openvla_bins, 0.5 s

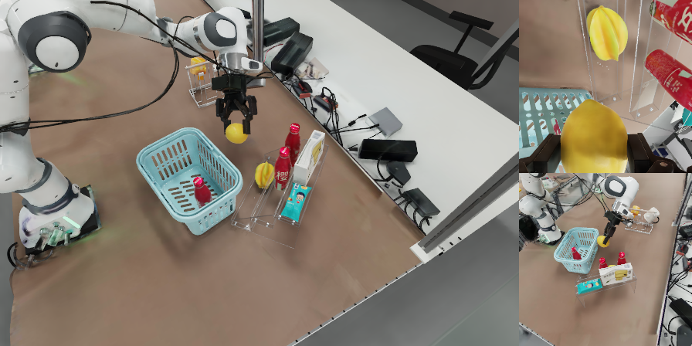R -72 -128 936, 4 98 18, 82 7 -56, 58. Camera 891, 0 -60 -80

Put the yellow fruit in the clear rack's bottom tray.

136 129 136 124 124 129 74
